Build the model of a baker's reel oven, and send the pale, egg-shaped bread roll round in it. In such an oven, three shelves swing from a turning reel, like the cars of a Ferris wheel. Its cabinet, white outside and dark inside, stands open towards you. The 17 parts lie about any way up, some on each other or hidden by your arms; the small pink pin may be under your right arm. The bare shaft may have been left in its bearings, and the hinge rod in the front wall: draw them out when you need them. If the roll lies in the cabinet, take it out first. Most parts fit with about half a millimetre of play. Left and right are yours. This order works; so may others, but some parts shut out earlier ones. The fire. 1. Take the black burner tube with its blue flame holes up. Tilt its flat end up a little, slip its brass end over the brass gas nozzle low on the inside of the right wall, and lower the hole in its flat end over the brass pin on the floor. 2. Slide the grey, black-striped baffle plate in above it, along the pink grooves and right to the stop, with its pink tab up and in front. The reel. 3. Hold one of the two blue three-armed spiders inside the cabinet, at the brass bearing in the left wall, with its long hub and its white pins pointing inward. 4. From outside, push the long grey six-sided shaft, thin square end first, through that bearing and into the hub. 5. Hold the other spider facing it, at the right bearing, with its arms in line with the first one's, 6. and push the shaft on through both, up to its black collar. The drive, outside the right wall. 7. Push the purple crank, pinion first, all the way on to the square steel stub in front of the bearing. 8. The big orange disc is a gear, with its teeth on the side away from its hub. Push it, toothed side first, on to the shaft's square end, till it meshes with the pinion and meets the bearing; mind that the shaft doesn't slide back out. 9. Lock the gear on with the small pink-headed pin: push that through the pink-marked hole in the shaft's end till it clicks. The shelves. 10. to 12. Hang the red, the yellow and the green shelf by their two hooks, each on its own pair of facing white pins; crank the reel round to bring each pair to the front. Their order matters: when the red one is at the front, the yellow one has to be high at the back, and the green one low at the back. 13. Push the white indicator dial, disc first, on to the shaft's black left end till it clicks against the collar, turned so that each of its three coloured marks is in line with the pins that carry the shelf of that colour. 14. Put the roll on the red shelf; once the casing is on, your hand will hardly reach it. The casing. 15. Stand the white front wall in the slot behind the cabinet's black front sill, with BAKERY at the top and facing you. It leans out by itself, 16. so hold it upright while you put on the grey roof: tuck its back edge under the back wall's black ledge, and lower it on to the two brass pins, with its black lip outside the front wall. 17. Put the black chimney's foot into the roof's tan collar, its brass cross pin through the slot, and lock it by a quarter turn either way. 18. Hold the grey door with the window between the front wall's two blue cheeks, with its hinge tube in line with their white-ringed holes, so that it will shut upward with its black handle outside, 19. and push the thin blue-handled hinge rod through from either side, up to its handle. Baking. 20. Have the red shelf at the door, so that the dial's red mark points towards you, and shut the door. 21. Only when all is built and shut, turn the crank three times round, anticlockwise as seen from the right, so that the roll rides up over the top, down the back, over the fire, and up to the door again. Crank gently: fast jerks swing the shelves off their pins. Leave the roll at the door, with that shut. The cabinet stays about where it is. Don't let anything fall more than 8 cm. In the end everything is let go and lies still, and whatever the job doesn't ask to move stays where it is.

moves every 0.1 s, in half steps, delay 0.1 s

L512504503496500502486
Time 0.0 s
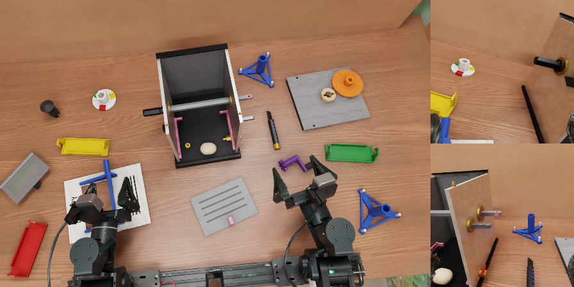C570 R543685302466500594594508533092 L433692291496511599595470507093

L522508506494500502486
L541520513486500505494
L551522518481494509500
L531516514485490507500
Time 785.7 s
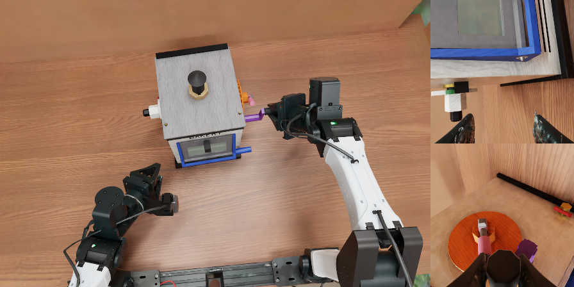C570 R532692339449569551512564424018 L461702299540544580500588452044

R502500470 L533554456481520491500
R502502474 L533554456481520491500
R502504476 L531554458480520493500
R502506478 L529556458478520492500
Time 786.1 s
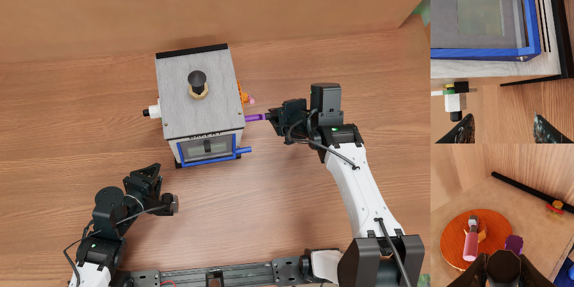C570 R533693336449570551512564424018 L461702299540544580500588452044

R502508478 L529556458478520492500
R502510478 L531554458481520491500
R502512478 L533554458481520491500
R502512478 L533554456481520491500
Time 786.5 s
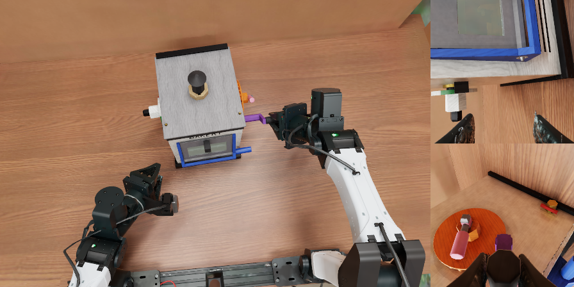C570 R533694333449569551512564424018 L461702299540544580500588452044

R501512480 L531554456481520491500
R501508482 L531554458481520491500
R501506488 L531556458478520492500
R499502490 L531556456478520492500
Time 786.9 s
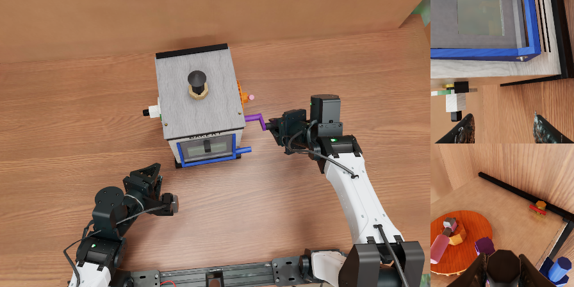C570 R533698331449570549512563423018 L461702299540544580500588452044

R499502492506496502500 L531554458481520491500
R498502494506498502500 L531554458481520491500
R498502494 L531556458478520492500
R499502492 L533554456481520491500
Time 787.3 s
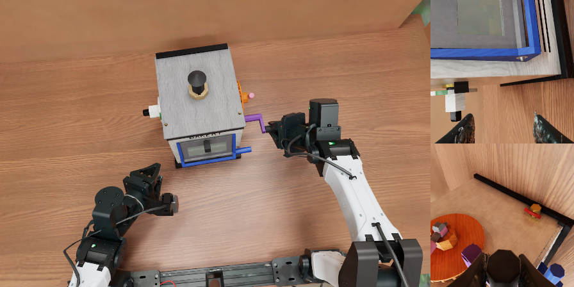C570 R533701330449570549512563423018 L461702299540544580500588452044

R499502492 L533554458481520491500
R499504492 L531554458481520491500
R501506490 L529554458481520491500
R499508492 L531554458481520491500
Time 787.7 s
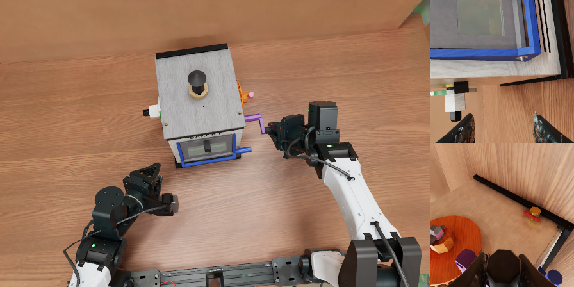C570 R533703330449569551512564424018 L461702299540544580500588452044

R498510494 L533554456481520491500
R498514496 L533554456481520491500
R498518498 L531554458481520491500
R498522500 L529556458478520492500
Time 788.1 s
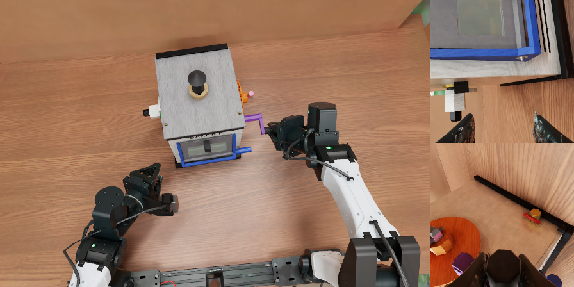C570 R533704331448568552512566425018 L461702299540544580500588452044

R498520502 L531556458478520492500
R498520502 L533554458481520491500
R498520500 L531554458481520491500
R498518500 L531554458481520491500
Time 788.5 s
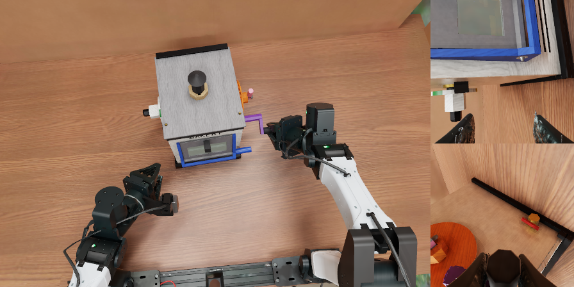C570 R533707332448568552512566425018 L461702299540544580500588452044

R498518502 L531554458481520491500
R498518504 L533554456481520491500
R496516506 L533554456481520491500
R497516508 L531554458481520491500
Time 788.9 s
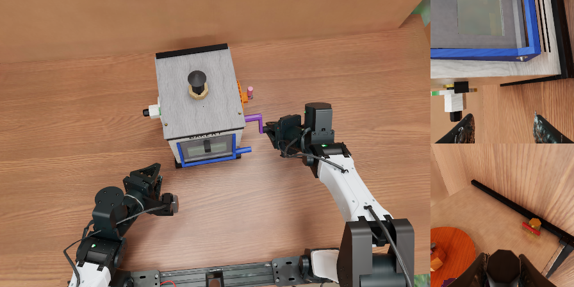C570 R533709333448568552512566426018 L461702299540544580500588452044

R497514510 L529556458478520492500
R497514512 L531556458478520492500
R495514512 L533554458481520491500
R497516512 L531552458481520491500
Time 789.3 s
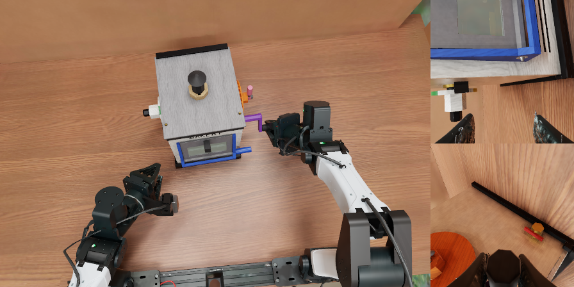C570 R532711336448568552512566426018 L461702299540544580500588452044

R497514512 L531552458481520491500
R495512512 L531552458481520491500
R497510514 L533554456481520491500
R497510516 L533554458481520491500
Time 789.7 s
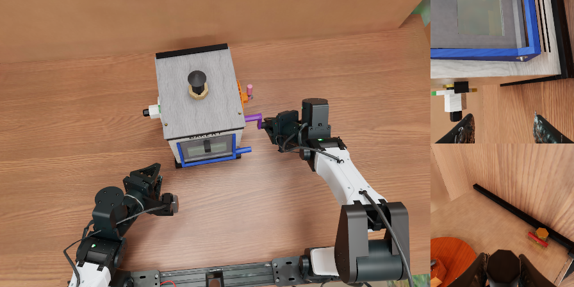C570 R532711338447567552512566426018 L461702299540544580500588452044

R495508516 L531554458481520491500
R495506516 L531554458481520491500
R495506518 L531554458481520491500
R495504518 L533554456481520491500
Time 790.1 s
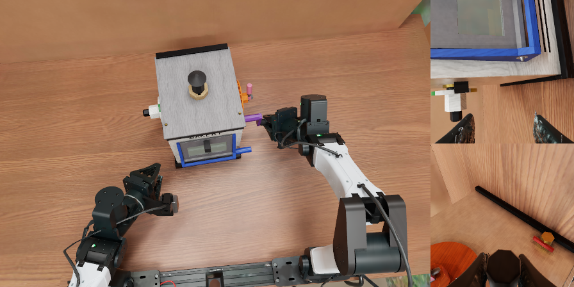C570 R532712340447567552512566426018 L461702299540544580500588452044

R495504518 L533554456481520491500
R495504518 L531554458481520491500
R495502518 L529556458478520492500
R495500516 L531556458478520492500
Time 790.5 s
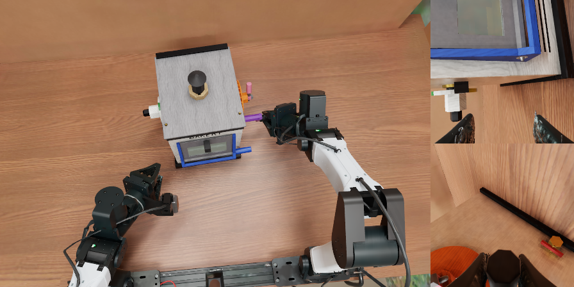C570 R531711343447567552512567426018 L461702299540544580500588452044

R495498516 L533554458481520491500
R495496516 L533552458481520491500
R495494518 L531552458481520491500
R495492520 L531552458481520491500
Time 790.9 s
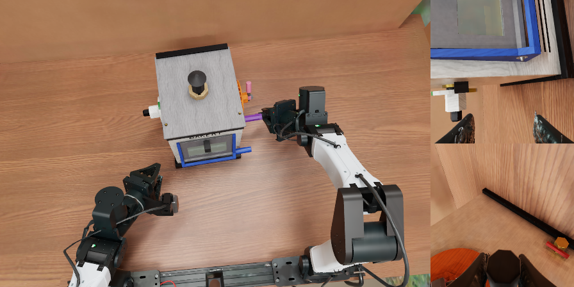C570 R531711345447568551512566426018 L461702299540544580500588452044

R494490522 L531554458481520491500
R494490522 L531554458481520491500
R494490524 L533554456481520491500
R494486522 L533554456481520491500
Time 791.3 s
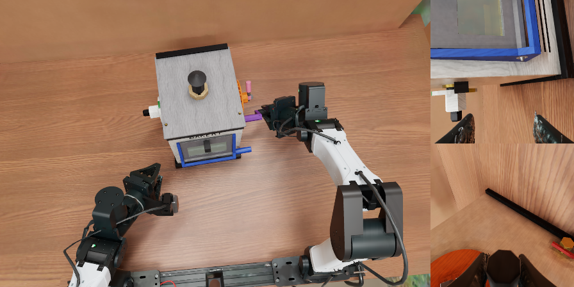C570 R530709347447568550512565425018 L461702299540544580500588452044

R495484520 L531554458481520491500
R495482520 L529556458478520492500
R494476522 L531554458480520493500
R494472522 L533552458481520491500
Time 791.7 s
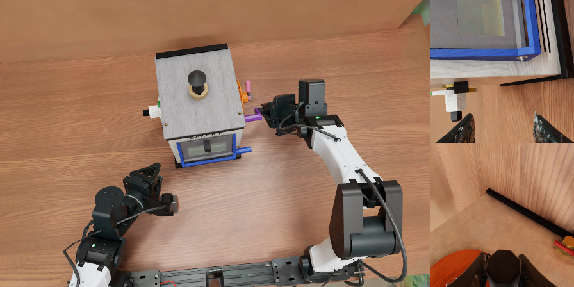C570 R530709348447569549513563424018 L461702299540544580500588452044

R494468524 L531554458481520491500
R494464524 L531554458481520491500
R494460526 L531554458481520491500
R494460526506500500500 L533554456481520491500
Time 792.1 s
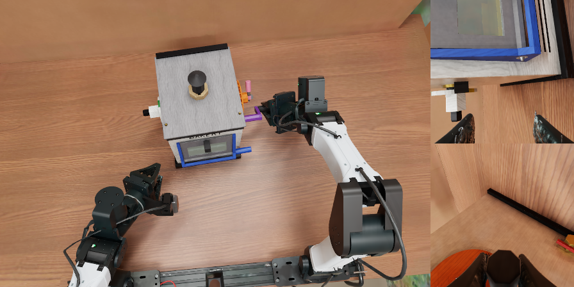C570 R530707348448570548513562423018 L461702299540544580500588452044

R496458522506500500500 L533554456481520491500
R497456518508500501500 L531554458481520491500
R497454516508500501500 L529556458478520492500
R497450514508500503500 L531556458478520492500
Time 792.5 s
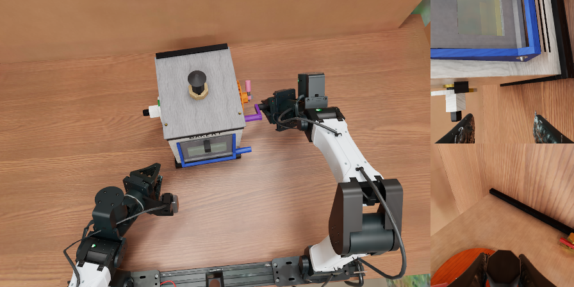C570 R530706349448571547513561422018 L461702299540544580500588452044

R497444512508500503500 L533554458481520491500
R497442510510500503500 L531552458481520491500
R497440508510498503500 L531552458481520491500
R498438506510498503500 L531554458481520491500
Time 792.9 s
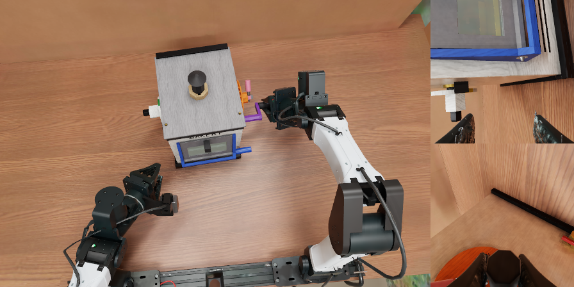C570 R530705349449572547513561422018 L461702299540544580500588452044

R498434506510498503500 L533554456481520491500
R498436500510498503500 L533552456481520491500
R500436496512498503500 L531554458481520491500
R501434492512498503500 L529556458478520492500
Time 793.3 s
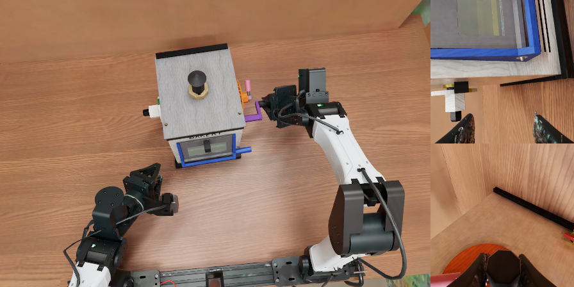C570 R530703350449572547513560421018 L461702299540544580500588452044

R501430488512498503500 L531556458478520492500
R501434484510498503500 L533554458481520491500
R501440482508498505500 L531552458481520491500
R501448480506498504500 L531552458481520491500
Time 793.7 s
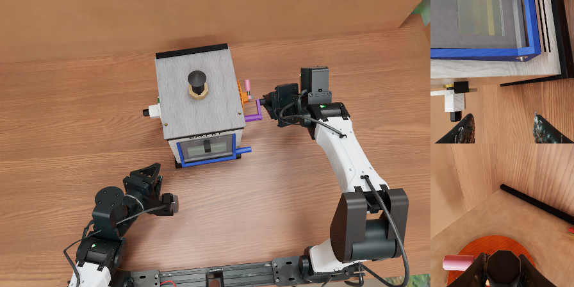C570 R530698349449571549512563423018 L461702299540544580500588452044

R502454478506496502500 L531554458481520491500
R502456478504496502500 L533554456481520491500
R502462476504496502500 L533554456481520491500
R502466476504496502500 L531554458481520491500
